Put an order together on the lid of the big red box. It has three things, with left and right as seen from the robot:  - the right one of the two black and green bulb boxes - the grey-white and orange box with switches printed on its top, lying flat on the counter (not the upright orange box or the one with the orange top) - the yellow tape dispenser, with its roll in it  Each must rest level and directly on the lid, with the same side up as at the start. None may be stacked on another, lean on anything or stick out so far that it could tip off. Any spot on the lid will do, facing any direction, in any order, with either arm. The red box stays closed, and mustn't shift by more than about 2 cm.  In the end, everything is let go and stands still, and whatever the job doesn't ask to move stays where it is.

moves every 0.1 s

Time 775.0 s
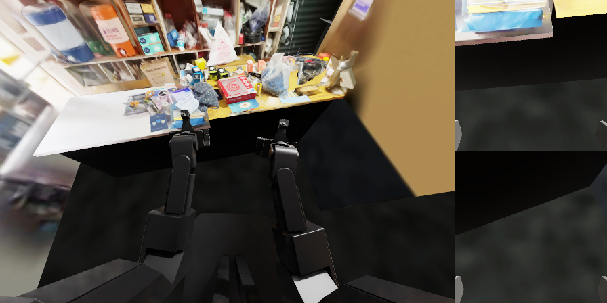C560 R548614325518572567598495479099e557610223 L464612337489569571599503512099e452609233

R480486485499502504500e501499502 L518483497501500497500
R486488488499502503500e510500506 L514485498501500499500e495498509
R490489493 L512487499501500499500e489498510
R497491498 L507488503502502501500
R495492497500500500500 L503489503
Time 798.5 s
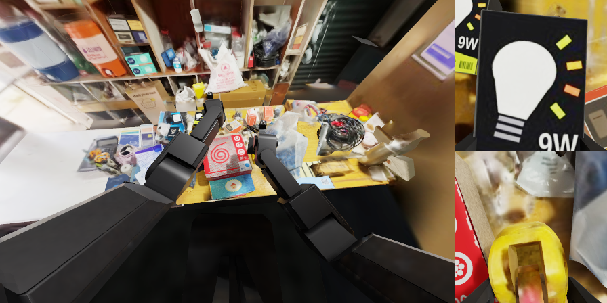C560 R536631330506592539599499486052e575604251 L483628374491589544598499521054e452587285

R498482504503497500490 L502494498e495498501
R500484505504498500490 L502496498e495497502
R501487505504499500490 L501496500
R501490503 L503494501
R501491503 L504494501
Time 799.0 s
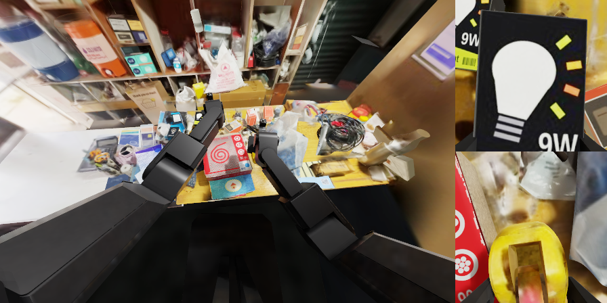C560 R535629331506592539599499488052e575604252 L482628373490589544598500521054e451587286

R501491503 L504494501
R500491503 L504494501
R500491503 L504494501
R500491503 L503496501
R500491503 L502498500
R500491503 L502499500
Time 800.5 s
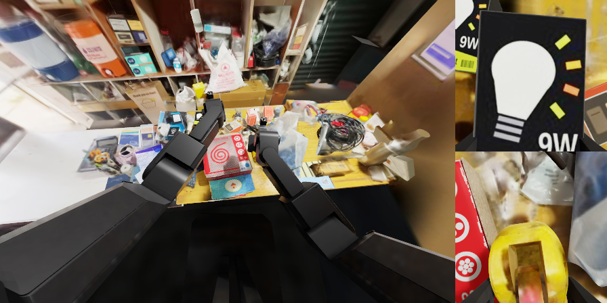C560 R535627331505591541599499488052e575604252 L483627373491589545598499520053e450587285

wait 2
R493498498500498500490 L500499488
R486497497500496500490 L499498476
R478496497500494501490 L497500465
R475496497500493501490 L496503460500502501490
R473495497500493502490 L497499465
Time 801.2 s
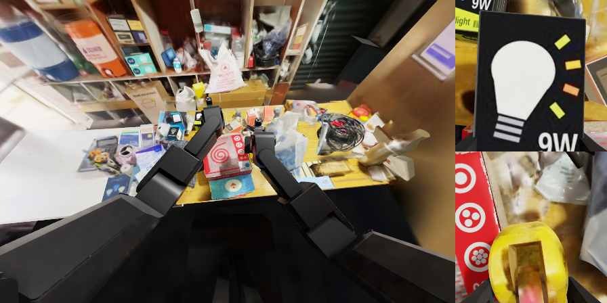C560 R530627330504591542600498496052e575603253 L482626360491589544598500520053e446593277

R471496497500493502490 L498497467
R471497497500492502490 L498497465501502500490
R472499497499492502490 L498500463
R476503497499494502490 L497502462501502500490
R479507497499495502490 L498501462
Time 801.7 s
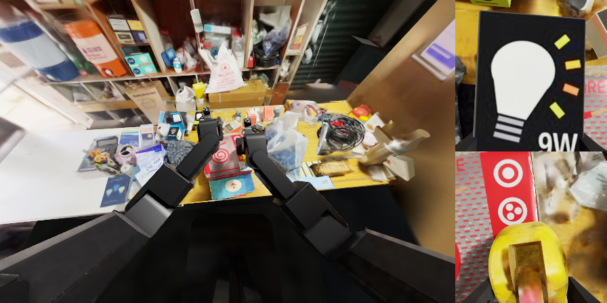C560 R521626329499590543600498508052e572604255 L481625343492589545598500518053e439598265

R480509496498495502490 L498502463500502500490e484507476
R486513496498497501490 L498505468e485505479
R490513497 L497506475500502500490
R492514495497500501490 L498508478
R492514494496500502490 L498508481
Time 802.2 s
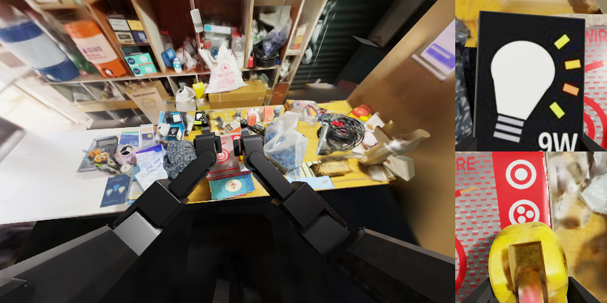C560 R519629330497590544599498511052e571604255 L480627330494589545599499515053e434601256

R491513493497500502490 L498509489
R493511494497500501490 L498510495
R493512492496500501490e498500499 L498511497
R493512492497500502490 L498513496
R494510493497499501490 L498513496
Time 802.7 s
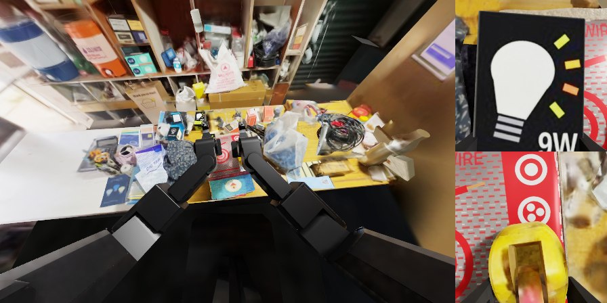C560 R517631330496590544599499512052e571604255 L480629329494588547599498515053e434602254

R498510495497500500490 L498514496
R498512495 L498514496
R498512495 L498513496e497499499
R498511494497500501490 L498510495e497499500
R498509494497500501490 L498507497
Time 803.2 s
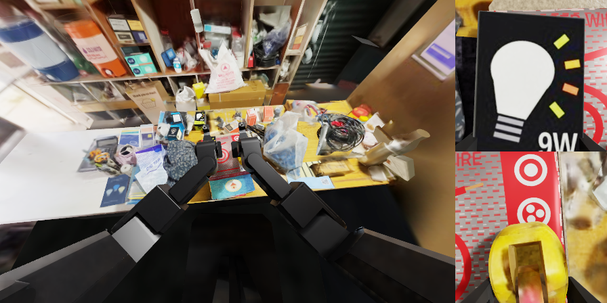C560 R517631330496590544599499512052e571604255 L481632328495588546599498515053e434602253

R498508494497501500490 L496505499
R499509494497501500490 L496505499
R498509495497500500490 L496505499
R498508495 L496505499
R498508494497500501490 L497504499
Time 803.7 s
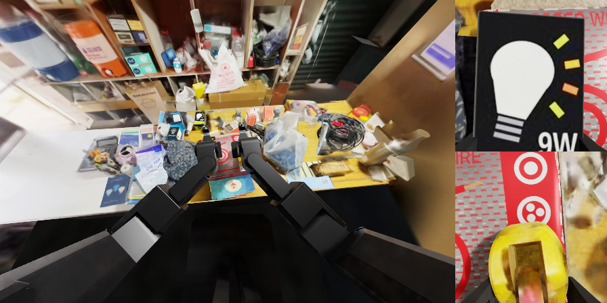C560 R517632330496590544599499512052e571604255 L480633328494589546599499515053e433602253

R498508494497500501490 L498502499
R498508495 L498502499
R499508495 L498502499
R499508494 L499502499
R498508494 L499501499
R499508495 L499501500
R499508495
R499508494497501500490 L498502499
R499508494497501500490 L499502499
R498508495 L499501499
R498508495
R498508494
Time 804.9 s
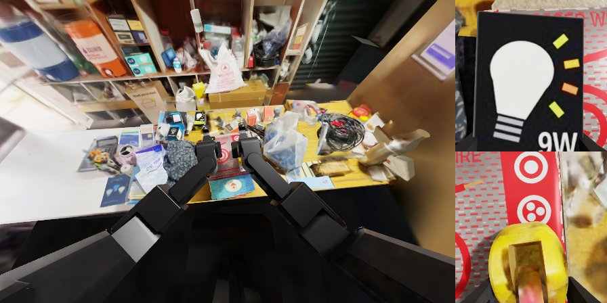C560 R517632330496590543599499512052e571604255 L480633328494589546599499515053e433602253

R498508495498500501516 L499501500500500501522
R498508495497500501516 L499501500500500501522
R499508494497501500515 L499502499500501500520
R498508494497501500500
R498508494497500500500
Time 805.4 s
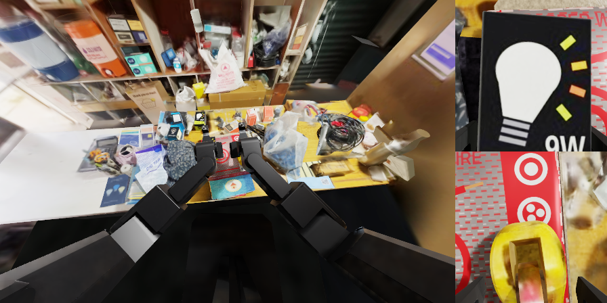C560 R517632330496590544599499512066e571604255 L479634329493588546599500515073e433602253

R498508494 L502498499
R498509494 L502498499
R498494490 L502486495
R499479487 L503473492
R496460493500498502500 L502454490
R498469501501497502500 L502460489503501499500
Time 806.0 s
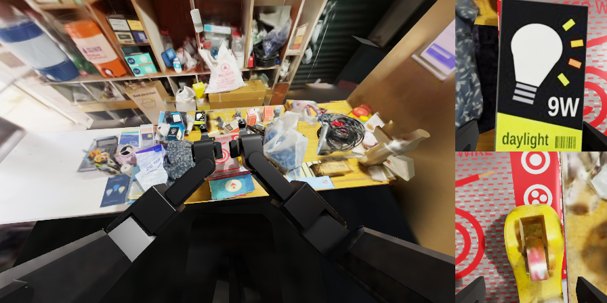C560 R516623326495591541599500513066e571603256 L479626323492590543599501516073e431601254

R500480506 L502471496504501498500
R502484500 L503484498
R501490498e499488499 L503483500e502489499
R501491501e500488499 L503481499e509494491
R500498513498496499510e502485509 L492474494505500500500e500495482
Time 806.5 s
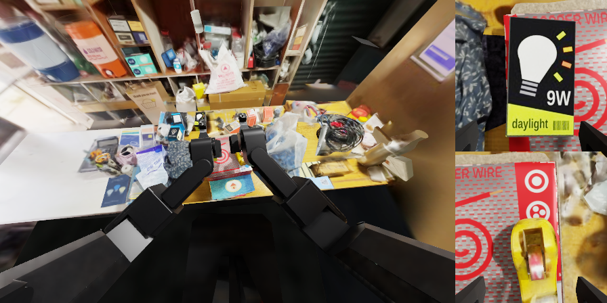C560 R515618328492590543599501516068e572602259 L478621323492589546599502514073e429601253

R498504526497492499510 L485472485508499498500
R502509538498493498506 L479470482510501499500
R507512526497497498500 L481479490507500500500
R506518523496497498508 L482485491507500500500e487499477
R501521527497494499508 L479487489509500500500e485499470
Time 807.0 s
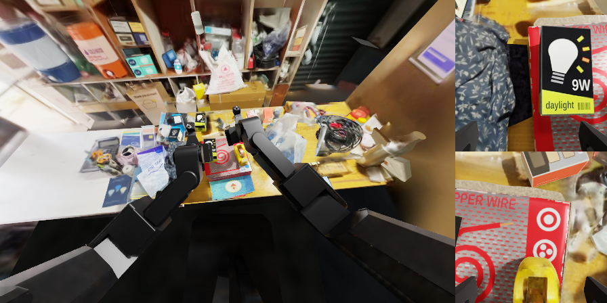C560 R512620342486590542595500532080e573597269 L469615317492582556599501513073e423601243

R504520537497495498505 L472489481508500499500
R505517525496498499500e503485521 L479490487506500500500
R504518524496497499508e502485521 L485489493505500500500
R501521528497493498508 L491490495505500499500
R503523534496494498505 L487491492505500499500
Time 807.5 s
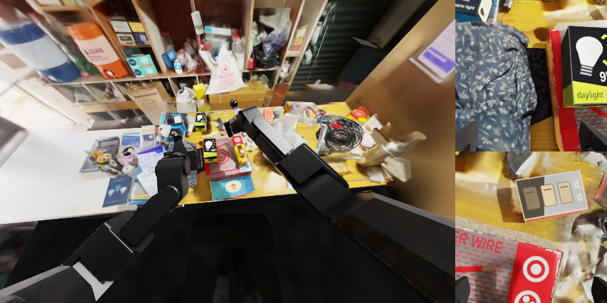C560 R512625358481589541590499543089e573589280 L461612312492577564599500512073e414599233

R502519523496497498500 L489493494503500500500
R500519520496497499508 L495494497
R492518518496494501508 L499494501
R494517520496496500500 L500494501
R495514517496497499500 L500494501
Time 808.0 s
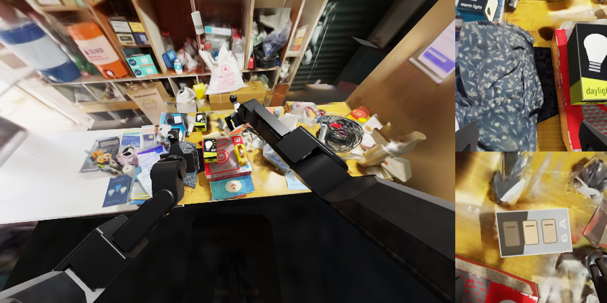C560 R512628371479589539586498551096e571581289 L459613310492576564599501512073e412598231

R495516510495497499500 L500494501
R495514502496499500500 L500494501
R496512501496500500500 L500494501
R494512501497498501500 L500495501
R493510504497498501500 L500497500
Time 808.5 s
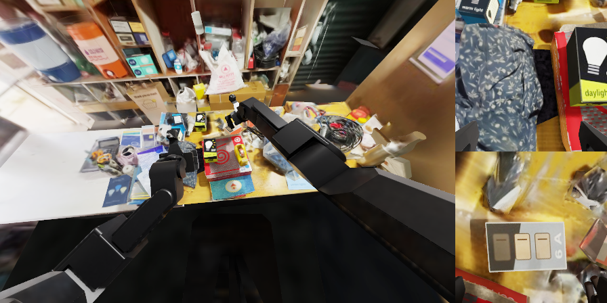C560 R512631375478590537584498555096e568577294 L459611311492576565599500512073e412598231

R494508503497499501500 L501498500e504502496
R494509502497499501500
R493510501497499500500
R494510501497499500500 L503500499
R493508498497499501500 L502500499
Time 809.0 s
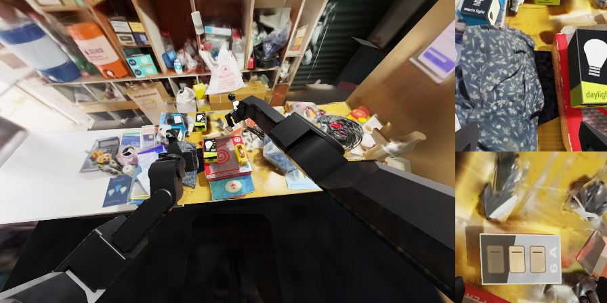C560 R512632378477590537582498557096e566574297 L458611311492576565599500512073e412598230

R495507496497501501500
R495507495497501501500
R494507494497500501500
R494507494497500501500
R494507495
R494507495
R494506495
R493505495
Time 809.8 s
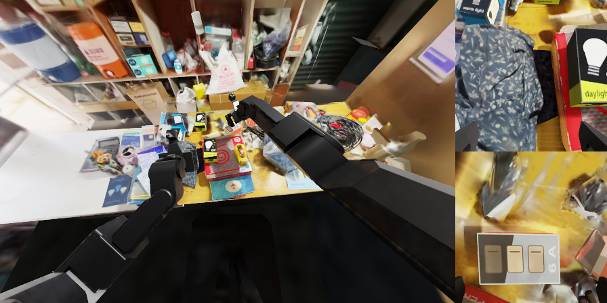C560 R512633378477590536582498557096e566573297 L459611311492576565599500512073e413598230

R493505495
R493505495
R493505495
R493505495
R491512497
R492517499
R496518499
R500513500
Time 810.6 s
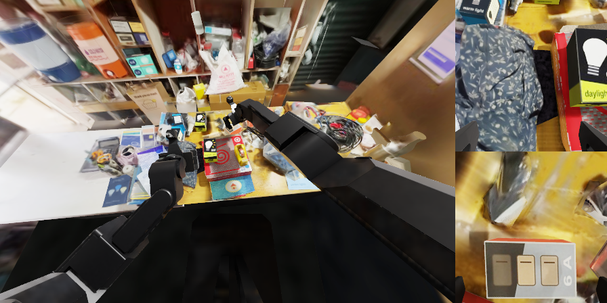C560 R509637378475590535582501557096e562572298 L459611311492576565599500512073e413598230

R501511500
R499510500
R498510499
R498510499
R499510500
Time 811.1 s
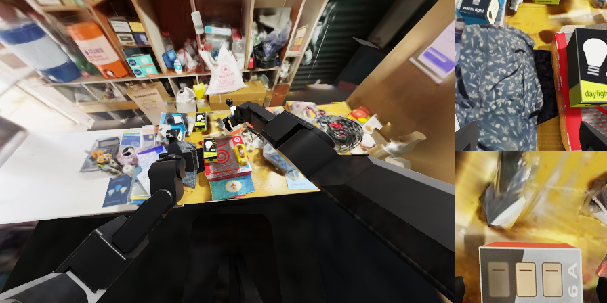C560 R508641379475590535582501557096e559570300 L459611311492576565599500512073e413598230

R500508499
R501504499
R501502499
hold
hold
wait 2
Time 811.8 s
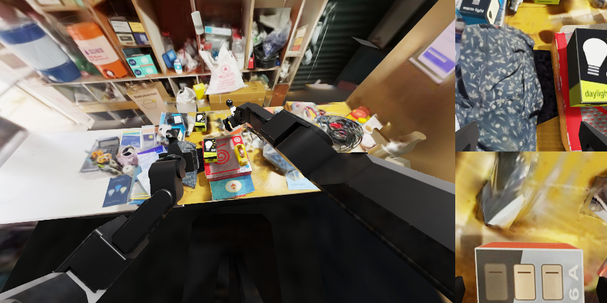C560 R509642379476591534582501557096e557569301 L459611311492576565599500512073e413598230

hold
hold
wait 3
R499505501
R498510502
R499514501
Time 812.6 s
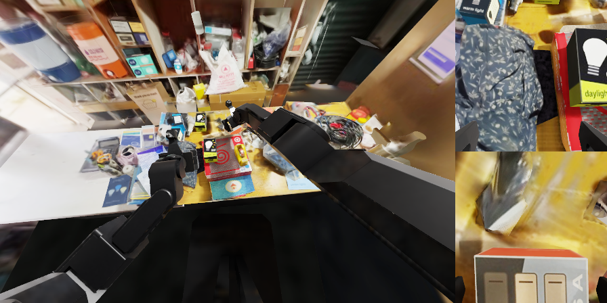C560 R507644380474590536582501558096e554567302 L459611311492576565599500512073e413598230

R501516500
R505514499498502498500
R506515500e488496505 L501500502
R506514497497502497500e494504503 L500502501
R502513499 L500501503
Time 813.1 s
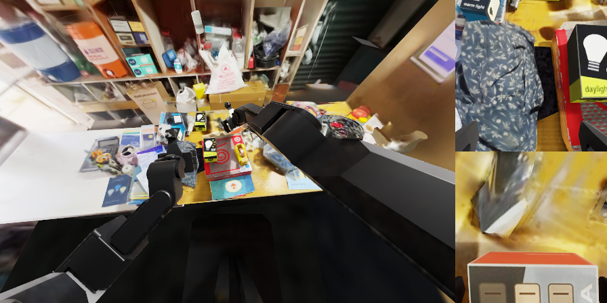C560 R507646380476591534582500557096e546560305 L459610310492577564599500512073e413598230

R501513500 L500501504
R501509501 L500501504
R501509501e498506502 L500500504
R500508501e498506502 L500500503
R500506502 L500498504
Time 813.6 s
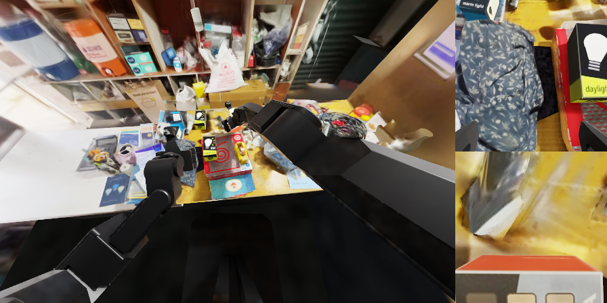C560 R507646381477591535582499557096e546559306 L459607310492577564599500512073e413598231

R498509500 L500498504
R499507500499500501460 L500498504
R499505500499500501460 L500499504
R500504500500501501460 L500499503
R501504499499501501460 L500498503
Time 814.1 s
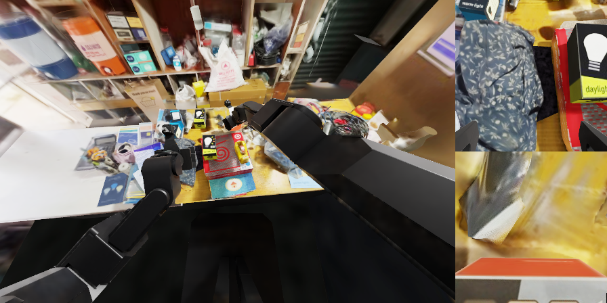C560 R507644381476591535582500557081e546558306 L459604310492576564599500512073e413598233

R500504497499501501460 L500497504
R500504498499501500460 L500497504
R500492498 L500497504
R500480497 L500498503
R500461498e551541481
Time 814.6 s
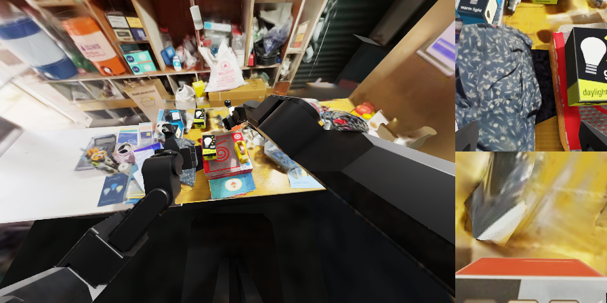C560 R506643381477591533582500558081e544556307 L459604310492576565599499512073e413598233

R503446497498503498490e571558475 L499497501
R502444498503501505490e582567473 L499499502e501501500
R512443494503502504490e572553476 L499499502e502503500
R507446496504501505490e553536482
R498455497504499505490e535523488
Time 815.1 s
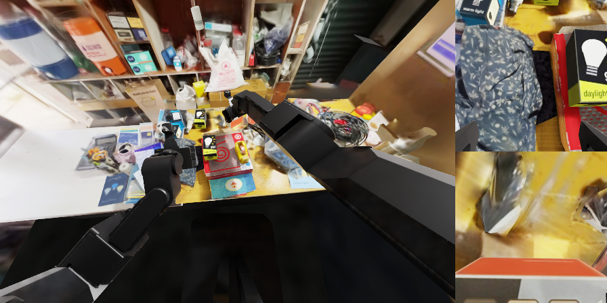C560 R507629382480592532582498557081e557566303 L459604311492575565599500512073e413598232

R495473497504499505490
R498493497502500504490
R504504496
R507506496
R507504497
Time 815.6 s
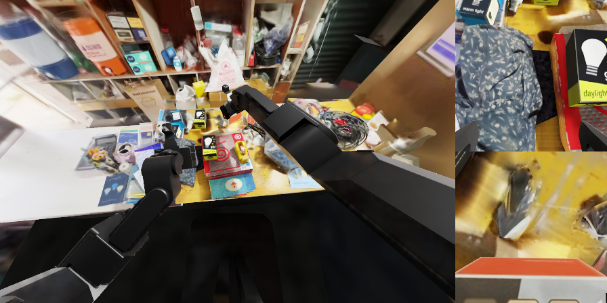C560 R505624382477591535582499558081e560569300 L459604311492575565599500512073e413598232

R507504498
R508504498
R508505497
R508505498
R508505498
R508505497
R507505485499507501490
R505505472499512501490
R499505461500511502490
R495501459500512503490
R495495465502511503490
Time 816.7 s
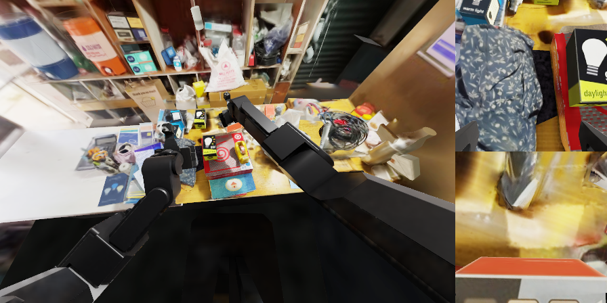C560 R505626368486592537592498539081e562581291 L459604311492576565599500512073e413598232

R496497468502510503490
R498501469501509502490
R497504471500507502490
R496503477500505502490e504509488
R496506483500502502490e505504493
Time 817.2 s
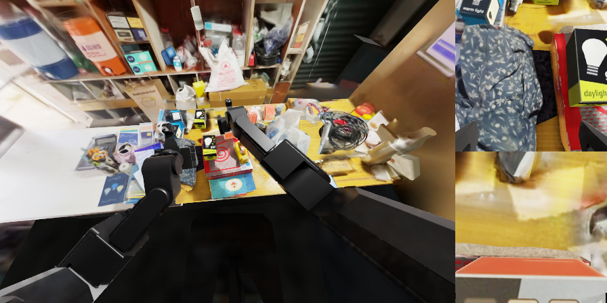C560 R504626357490591541597499525081e562589282 L459604311492576565599500512073e413598232

R499508488
R506512490
R508514489
R507513490499502500490
R507511492
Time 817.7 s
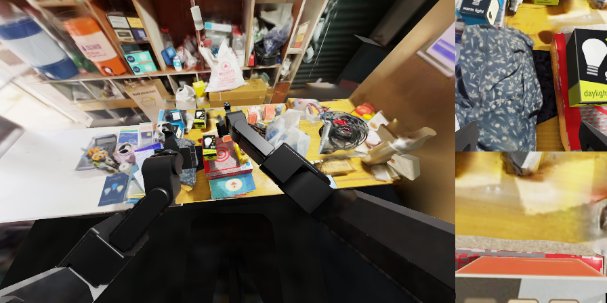C560 R503628355490590542597499525081e562590281 L459604311492576565599500512073e413598232

R505512493e508500498
R505512493e509499499
R508509496
R510504499
R509504499
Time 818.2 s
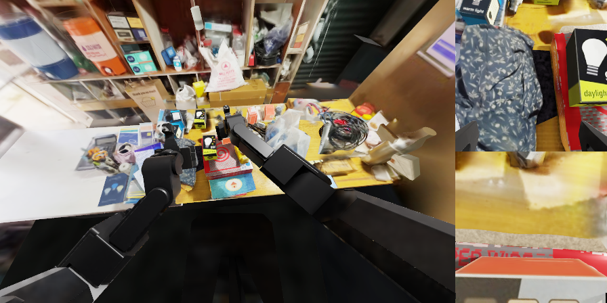C560 R502631354489590542597500525080e563590281 L459604311492576565599500512073e413598232

R508504499
R509503499
R508503499
R508503499
R508503499
R508503499
R508503499
R507503499
R506503499
R505502499
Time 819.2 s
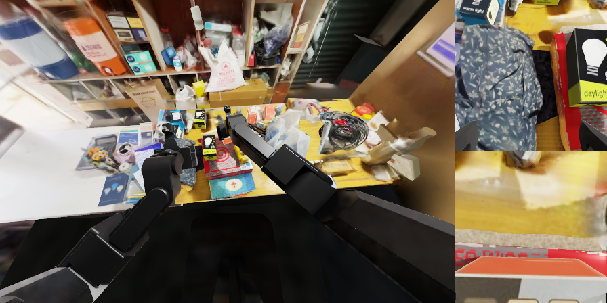C560 R503631354490590542597500525080e564590281 L459604311492576565599500512073e413598232

R504502499
R504502499
R504502499
R504502499
R504502499
R503502499
R502502499
R502502499
R502502499
R502502499
R502502499
R502501499
R501501499
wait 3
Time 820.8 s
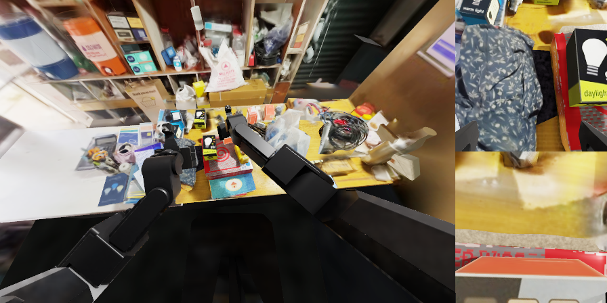C560 R504631354490590542597500524080e564590281 L459604311492576565599500512073e413598232

R501501499499500500521
R501501499499500500521
R501501499499500500519
R497499499
R494498499
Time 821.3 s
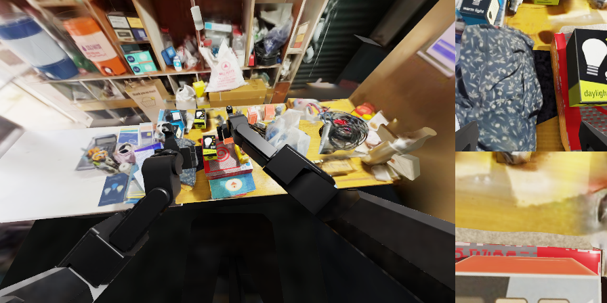C560 R506632354491591541597499524099e565590281 L459604311492576565599500512073e413598232

R494498499
R494498499
R494485499
R494472499
R496451500504499502500
R500436501506499501500
R511437492514501503500
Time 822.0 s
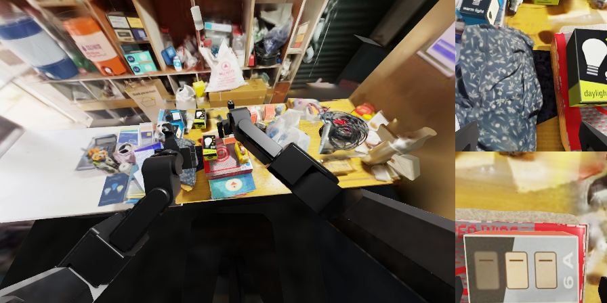C560 R508619350492592539598499521099e568589281 L459604311492576565599500512073e413598232

R517446482521502504500
R516467470516501504500e533507481
R510483471509500503500e525504485
R505480482509499502500
R503481486508499503500
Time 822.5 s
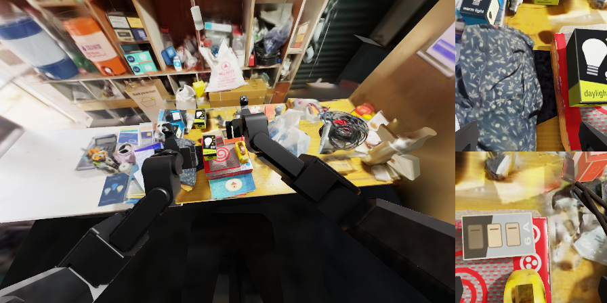C560 R516607341492581557599499516099e580591275 L459604311492576565599500512073e413598232

R502488486506499502500
R502490492504500501500
R500490493503499501500e507496502
R500490494504499501500e507495503
R502489495505499500500
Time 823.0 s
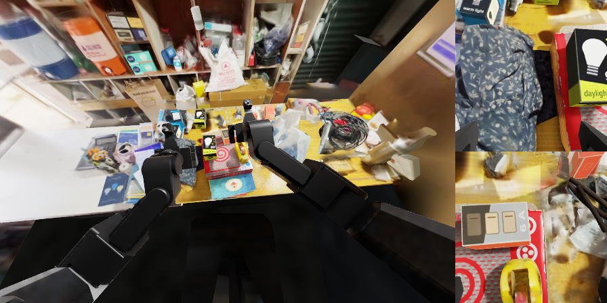C560 R519606337492579561599499515099e583592272 L459604311492576565599500512073e413598232

R501487496505500501500
R499487494504499502500
R501490492503499501500
R501493495
R498494497
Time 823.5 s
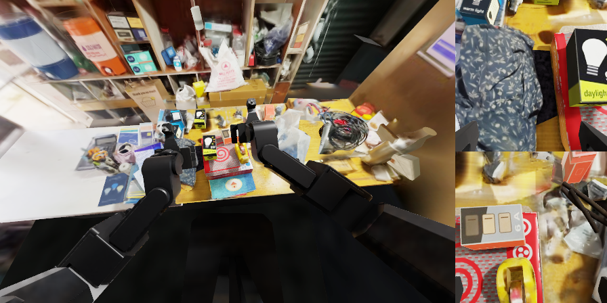C560 R520604336492577564599499514099e585592271 L459604311492576565599500512073e413598232

R496495498
R496495498
R496495498
R496495498
R496495498
R497495499
R498496499
R498497499
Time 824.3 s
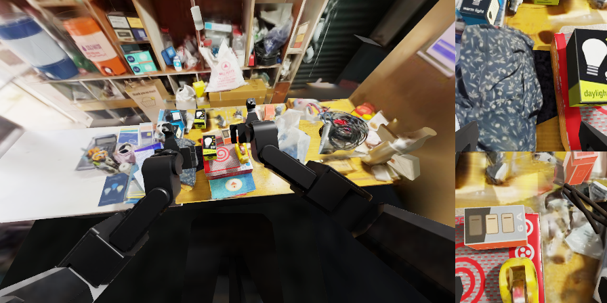C560 R520603335491576564599499515099e585592271 L459604311492576565599500512073e413598232

R498498500
R499499500
hold
hold
hold
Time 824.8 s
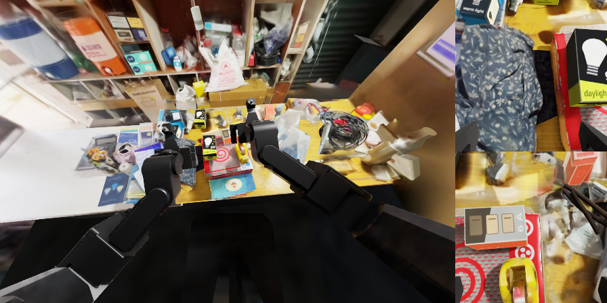C560 R520603335491576564599499515099e585592271 L459604311492576565599500512073e413598232

hold
hold
hold
hold
hold
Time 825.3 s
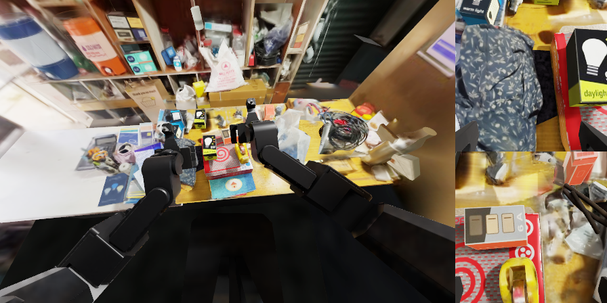C560 R520603335491576564599499515099e585592271 L459604311492576565599500512074e413598232

hold
hold
hold
hold
hold
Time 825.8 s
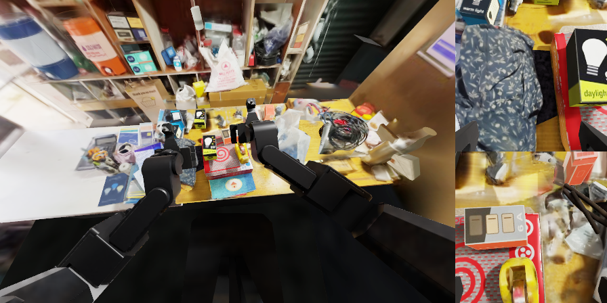C560 R520603335491576564599499515099e585592271 L459604311492576565599500512074e413598232

done
